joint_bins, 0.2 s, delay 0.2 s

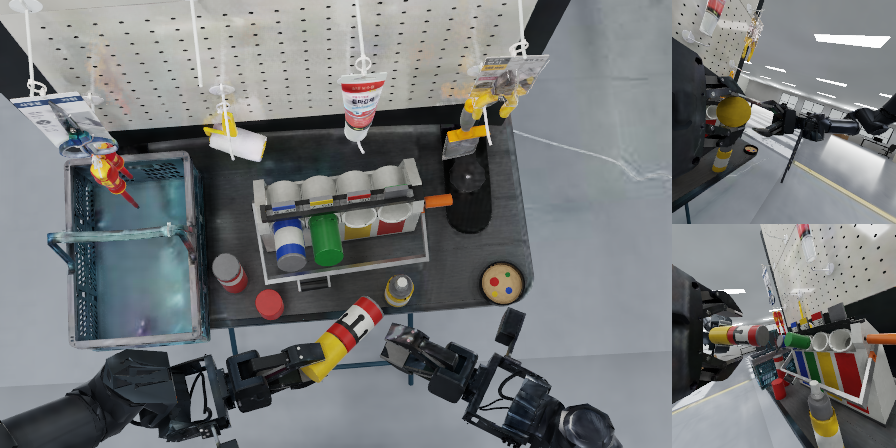R joints -6 -43 32 -93 -137 36 5, 416 -76 243, 48 88 -5, -25 8 -97, 63. L joints -78 47 -127 -95 -14 -25 38, 392 31 260, 25 -97 -5, -34 -4 -94, 44. Camera 280 4 1603, 22 -1 -97, -4 -100 0

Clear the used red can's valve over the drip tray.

122 138 132 133 128 122 122 152 128 128 128 128 128 128 128 0
